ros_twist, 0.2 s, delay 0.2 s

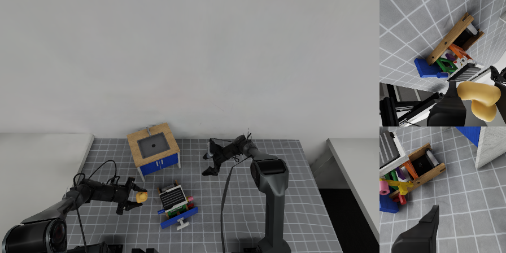R 386 -97 92, -12 70 -71, 97 -8 -24, 98. L 206 171 155, 15 -74 -66, 80 -31 52, 48. Camera -78 -27 965, 63 1 -78, 1 -100 0

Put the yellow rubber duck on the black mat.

right_twist: {linear: {x: 0.000, y: 0.000, z: 0.000}, angular: {x: 0.00, y: 0.00, z: 0.00}}
right_gripper: {position: 0.099}
left_twist: {linear: {x: 0.018, y: -0.093, z: -0.001}, angular: {x: -0.20, y: 0.59, z: 0.26}}
left_gripper: {position: 0.042}
